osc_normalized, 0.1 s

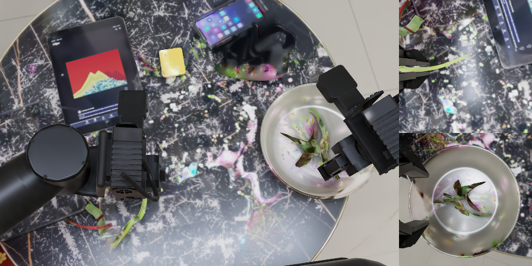R 307 -264 96, 0 0 -100, 37 -93 0, 73. L 319 101 55, 0 0 -100, -11 -99 0, 10. Camera 157 17 892, 28 -4 -96, -12 -99 0

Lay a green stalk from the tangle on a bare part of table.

[0.000, 0.000, 0.000, 0.000, 0.000, 0.000, -0.34, 0.034, -0.022, -0.009, -0.001, 0.004, 0.112, 0.86]
